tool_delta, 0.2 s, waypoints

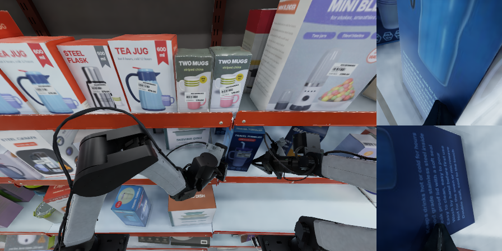R 265 481 339, -58 62 53, 63 75 -21, 0. L 144 481 357, 66 27 70, 75 -17 -64, 0. Camera 883, 0 64 77, 100 1 0

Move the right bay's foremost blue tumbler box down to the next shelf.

R478490485512495496500 L499553477483500500500
